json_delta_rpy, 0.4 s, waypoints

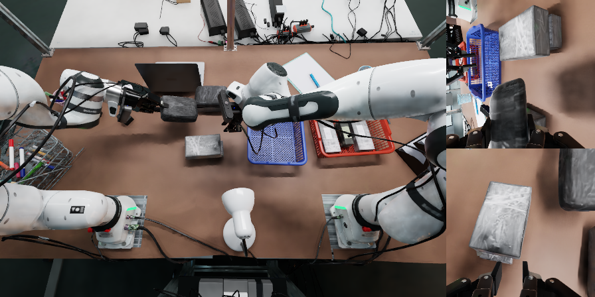R 353 38 165, -11 46 -88, 97 23 0, 30. L 434 311 195, 0 -81 -58, 0 58 -81, 45. Camera -11 34 933, 32 2 -95, 0 -100 -2

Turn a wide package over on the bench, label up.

{"right": {"position": {"x": 0.1, "y": -0.1, "z": -0.1}, "rotation": {"roll": -0.1, "pitch": -0.1, "yaw": -0.1}}, "left": {"position": {"x": -0.2, "y": -0.9, "z": 0.0}, "rotation": {"roll": -0.5, "pitch": -0.2, "yaw": -0.5}, "grip": 0.07}}
